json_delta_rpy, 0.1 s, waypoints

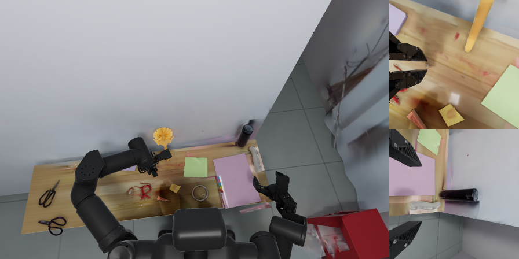R 373 -332 218, 79 22 -57, 26 -97 -1, 108. L 399 260 49, 1 0 -100, -85 -53 -1, 20. Camera 52 -4 1353, 44 3 -90, 4 -100 -1

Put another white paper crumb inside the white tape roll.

{"left": {"position": {"x": -2.2, "y": 1.2, "z": -22.8}, "rotation": {"roll": 0.0, "pitch": 0.3, "yaw": -0.1}, "grip": 0.20}}
